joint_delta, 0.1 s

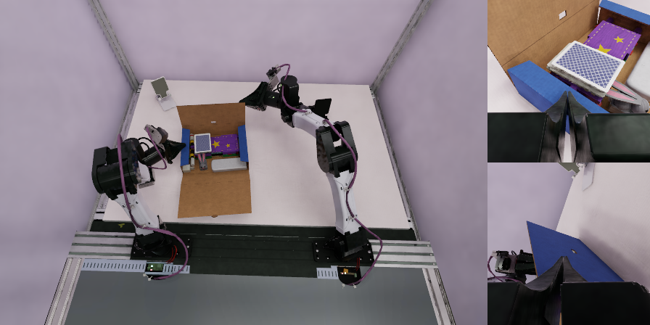R joints 21 138 105 23 -44 56, 531 48 154, 41 90 -13, 37 -29 -88, 0. L joints 19 106 27 69 66 7, 369 277 79, 68 -73 -8, -73 -68 2, 0. Camera -187 29 930, 49 1 -87, 3 -100 0

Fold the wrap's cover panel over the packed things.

R513469479503479503500 L495519500429506507500
